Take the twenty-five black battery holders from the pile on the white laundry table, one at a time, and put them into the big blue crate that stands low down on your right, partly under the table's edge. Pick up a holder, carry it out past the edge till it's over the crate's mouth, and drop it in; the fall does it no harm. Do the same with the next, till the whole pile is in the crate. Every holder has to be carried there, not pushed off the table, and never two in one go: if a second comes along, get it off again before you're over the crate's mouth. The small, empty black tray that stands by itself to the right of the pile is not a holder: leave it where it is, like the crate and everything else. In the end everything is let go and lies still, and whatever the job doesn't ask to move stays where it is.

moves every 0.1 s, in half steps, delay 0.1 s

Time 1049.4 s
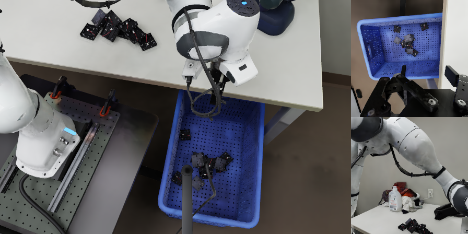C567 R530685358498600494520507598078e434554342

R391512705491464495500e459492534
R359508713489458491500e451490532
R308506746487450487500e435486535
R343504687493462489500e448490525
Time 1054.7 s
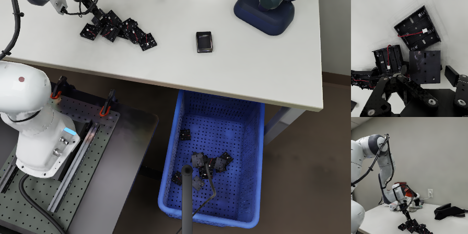C567 R426702445531595502444517581078e406555364

R501496496
R501496496
R501496496
R501496496
R500496497
R500496497
R500496497
R500496497
R500496497
R499496494
R499498494
R499500494
R499500494
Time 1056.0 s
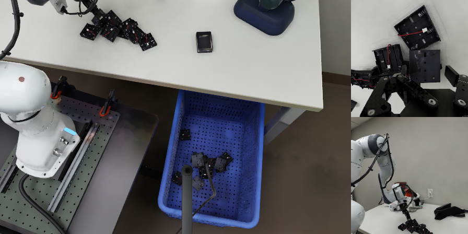C567 R426701445531595502444517581078e406555364

hold
hold
hold
R500500500500500500460
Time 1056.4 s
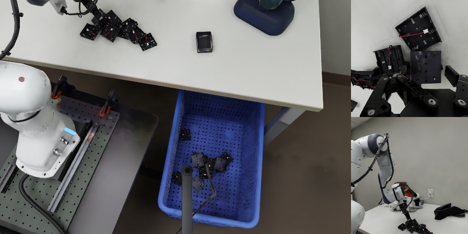C567 R426701444531595502444517581078e406554363

R500500500500500500460
R500500500500500500460
R500500500500500500460
R500500500500500500460
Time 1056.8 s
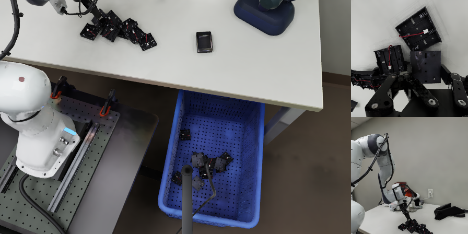C567 R426701444531595502444517581058e406554363

R500500500500500500460
R500500500500500500460
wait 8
R499468502
R497436500
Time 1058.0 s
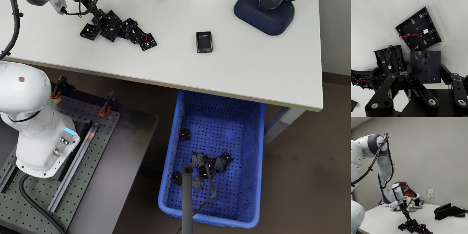C567 R426701444532595502444517581058e405554363

R494408501
R491390498
R491398495
R491412492
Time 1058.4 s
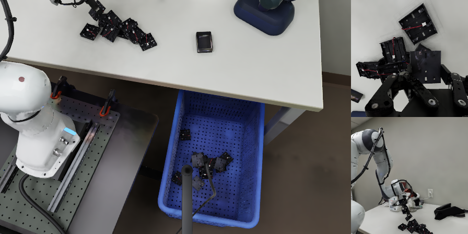C567 R426688445533594502446517582058e404550355

R492446491
R494474492
R495496493
R497504497
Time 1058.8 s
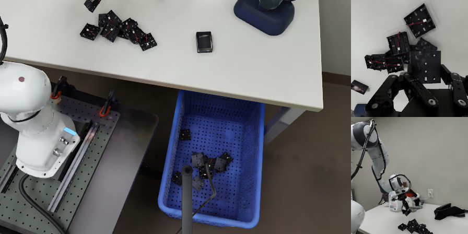C567 R425680444533594502445517582058e402548348

R497504500
R500502503
R502502504
R502502504
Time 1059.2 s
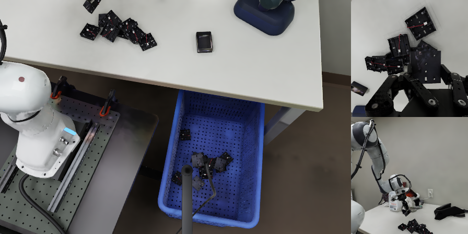C567 R425681443532595502444517581058e402548348

R502502504
R501502506
R501500506
R501500506
R501500506
R501500506
R501502506
R499502504
R499502504
R500502503
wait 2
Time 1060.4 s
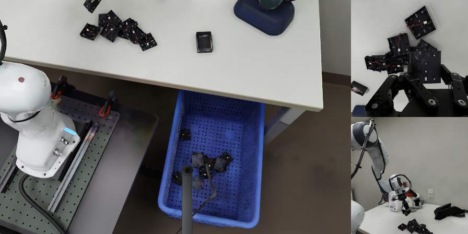C567 R425680444532595502444517581058e402548348

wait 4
R510500498500502500490e502500501
R539502493497506503490e509502505
R585506482495514506490e519504508
R639510467492522509490e532506511
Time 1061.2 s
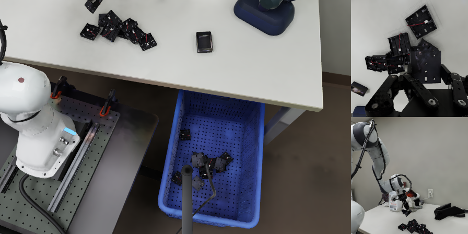C567 R427681444531595501446517582058e403548348

R689512446490530512490e545508514
R727516423490536518490e557512513
R752516392491540521490e565514512
R681512416493528515490e548512508
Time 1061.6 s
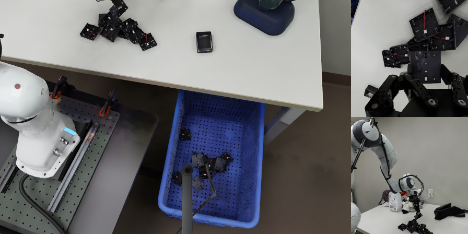C567 R455682435523597493458517589058e410549349

R685512391494530516490e550512505
R691512362498534519490e555514499
R720512311502542523490e569516489
R671508346500532516490e553512489
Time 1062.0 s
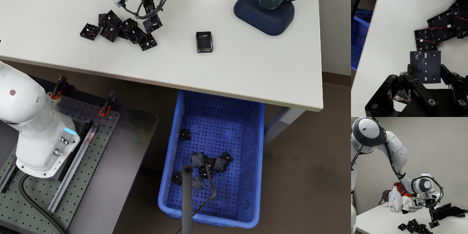C567 R486684417512599489473514595058e418550349

R668506317504532514490e555514483
R655502299505534512490e555514478
R658500257510538513490e560516471
R615498313505528509490e545512477
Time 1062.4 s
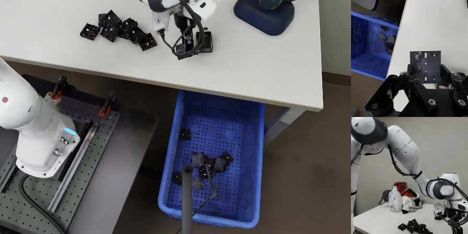C567 R515685387503600492491509599058e427552345

R601496301508526506490e543512473
R582494306507526504490e538512472
R574494294509526502490e538512469
R562492292507526501490e537512468
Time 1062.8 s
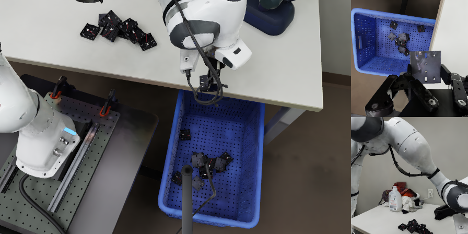C567 R534685350501600497508503600058e434554340

R543492325506520502490e530510473
R523494387503514503490e520508482
R511496449502506504490e512506495
R502498491
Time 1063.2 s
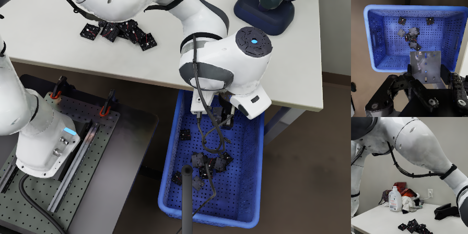C567 R539684326502600500517500599058e438555335

R499500507
R496500507
R495500506
R493498505
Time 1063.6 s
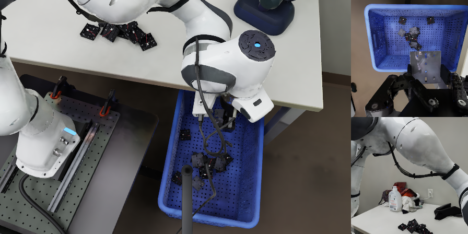C567 R540684326501600500517500598058e439555335

R496498505
R497498503
hold
hold
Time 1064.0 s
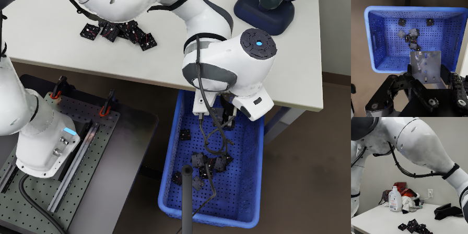C567 R540683327500600500517500599058e439555336

hold
hold
hold
hold
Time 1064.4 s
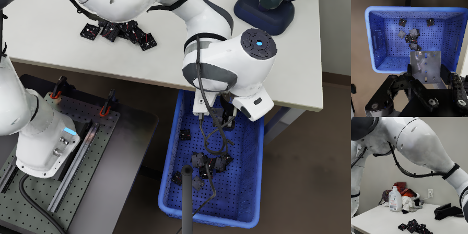C567 R539683326500600500517500599058e439555336

hold
R500498500500502500520
R500496500500502500520
R500496500500502500520
R500496500500502500512
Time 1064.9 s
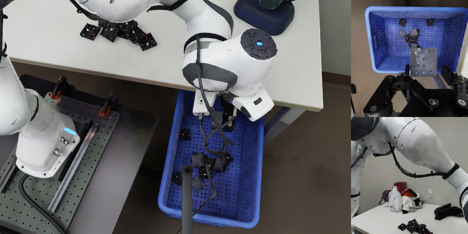C567 R540683326500600500517500599071e439555336

hold
hold
hold
hold
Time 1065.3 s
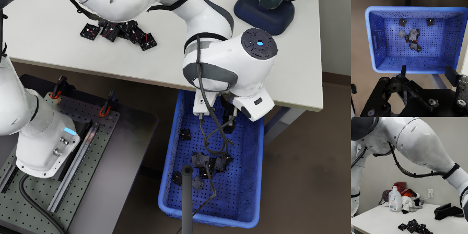C567 R540683326500600500517500598078e439555336

hold
hold
hold
hold
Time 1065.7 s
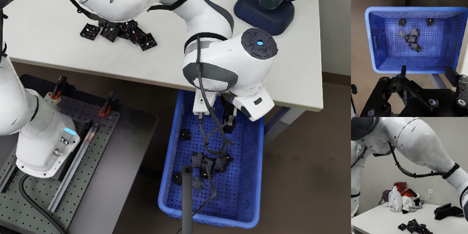C567 R540683326500600500518500598078e439555336

hold
R491502529500494500500e492496504
R468510611502478501500e480492518
R424520728503454503500e462486534
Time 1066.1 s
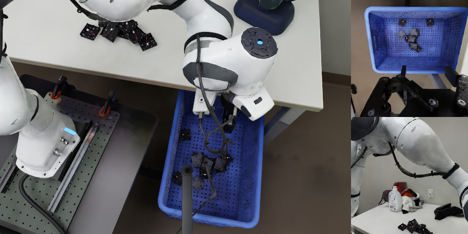C567 R540683328500600500517500599078e438555337

R425520705503458503500e462486528
R365524777503440503500e441480534
R396514683501456498500e453482516
R321514746503434497500e429474520
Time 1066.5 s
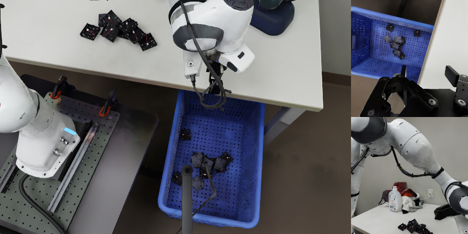C567 R528687364495600501493499600078e434555343

R361508668502450494500e444478505
R269510727504428495500e420472509
R325504653504446495500e439476499
R233504687505426494500e416472498
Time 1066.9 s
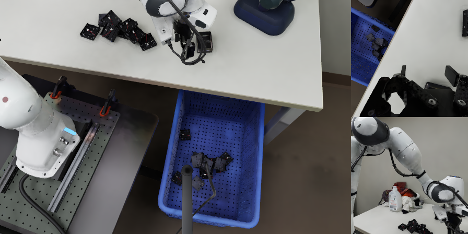C567 R502689398494600500464498593078e426552348

R304500619505446494500e436478489
R224502628505426491500e420474484
R303498573504446493500e443480479
R242500568505432491500e429478473
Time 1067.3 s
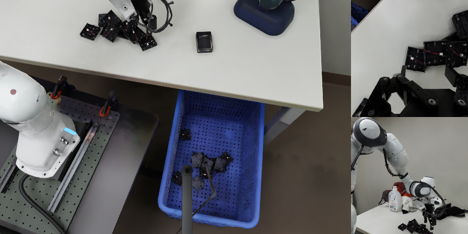C567 R466691422494600498435498576078e416550350

R219498546508424491500e427478463
R285498525508442491500e443482466
R300498504508446494500e449482461
R370496489508460494500e468486463
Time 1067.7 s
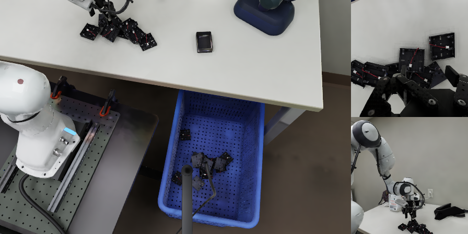C567 R427692432497600497414499551078e406548349

R429494486507474495500e483490468
R470494489508486496500
R496494492507494498500
R505494494507496498500
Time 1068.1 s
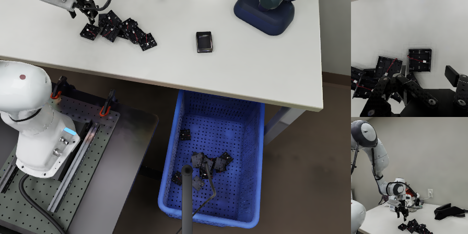C567 R414692431499600497408500539078e403547347

R505496494507496498500
R505496494507496498500
R505496494505496497500
R505496494
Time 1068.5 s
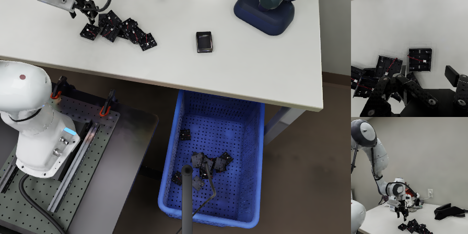C567 R414691430499600499408500539078e403547346

R503496497
hold
hold
hold
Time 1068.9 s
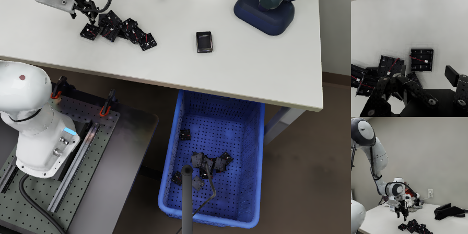C567 R415691430500600500407500538078e403546344

R499504502
hold
hold
hold
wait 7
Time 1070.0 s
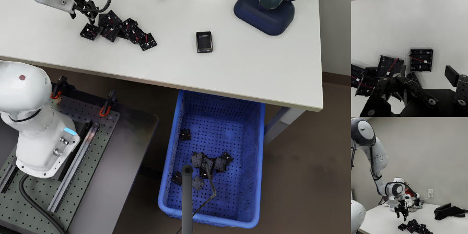C567 R415691430500600500407500538078e403546344

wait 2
R500498503
R500498503
R500498503
R500526503500500500490
R500548503500500500490
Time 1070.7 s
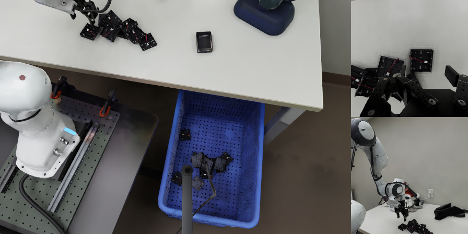C567 R415691430500600500407500538075e403547346

R502558501499500502493
R501562498
R501556498
R500548503
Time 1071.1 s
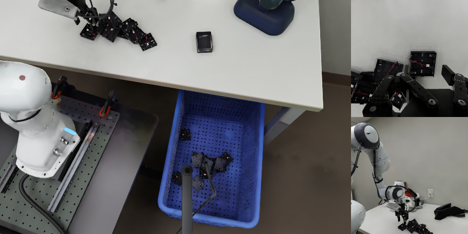C567 R415698430500600500407500538068e404549351

R500538503
R499530504
R499524504
R499520504
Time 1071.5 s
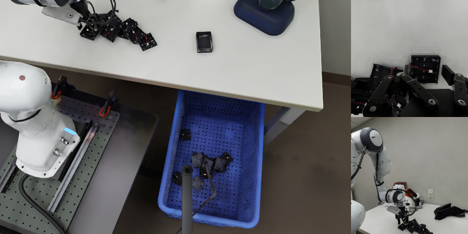C567 R415704429500600500407500538068e404551356

R499518504
R499518504
R499518504
R499514504
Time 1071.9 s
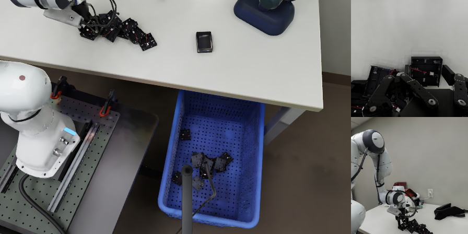C567 R415707429500600500407500538068e404552359

R500508503
R500506503
R500502503
hold
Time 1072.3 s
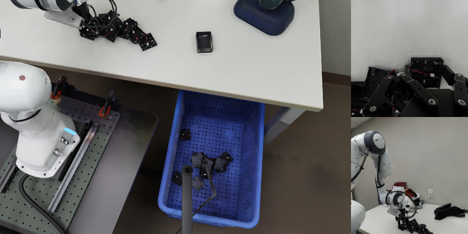C567 R415708429500600500407500537068e405552360

hold
hold
hold
hold
hold
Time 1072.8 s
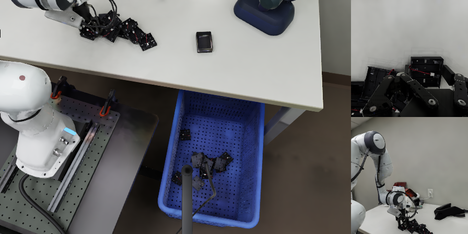C567 R415708430500600500407500538068e405553360

hold
R500500500500498500460
R501500498500498500460
R501500498500500500460
